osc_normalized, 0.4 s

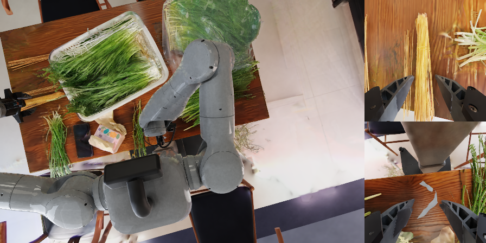R 140 -29 18, -14 1 -99, 9 100 0, 59. L 398 539 34, 21 -20 -96, -98 -4 -20, 47. Camera 131 -125 1019, 2 -1 -100, -23 -97 0

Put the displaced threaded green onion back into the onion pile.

[0.000, -0.006, 0.314, -0.001, 0.000, 0.001, -0.51, 0.000, -0.002, 0.295, -0.003, 0.020, -0.007, -0.23]
